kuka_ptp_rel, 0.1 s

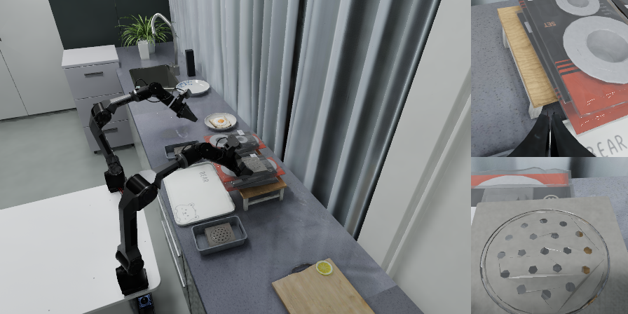R joints 23 103 -99 -26 41 36, 495 -154 212, 81 1 -58, 2 -100 1, 100. L joints 7 84 -88 -34 58 28, 405 231 245, 67 -40 -63, -37 -91 18, 0. Camera 84 -1063 977, 31 75 -59, 92 -38 0

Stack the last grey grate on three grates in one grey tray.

R: PTP_REL {A1 -1.89, A2 -2.20, A3 2.52, A4 2.43, A5 -0.50, A6 -3.13}
R: GRIP(86.2)
L: PTP_REL {A1 -0.53, A2 2.91, A3 -3.39, A4 0.12, A5 0.68, A6 -0.50}
